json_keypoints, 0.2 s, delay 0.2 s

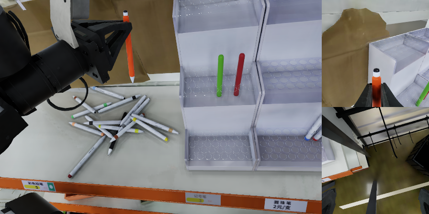R 275 -353 302, 45 1 -89, -1 -100 -2, 90. L 318 227 317, 93 -35 -13, -34 -94 8, 9. Camera 57 6 550, 47 35 -81, 37 -91 -18
{"right": {"points": [222.0, -354.2, 409.2, 276.2, -298.0, 302.8, 274.8, -407.6, 300.7]}, "left": {"points": [206.8, 269.1, 332.1, 313.4, 213.9, 318.1, 323.2, 240.9, 316.0]}}

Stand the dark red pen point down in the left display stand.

{"right": {"points": [221.9, -354.1, 409.3, 276.2, -297.9, 303.1, 274.9, -407.5, 300.9]}, "left": {"points": [216.7, 225.9, 334.5, 319.4, 163.2, 340.5, 328.4, 181.1, 339.6]}}
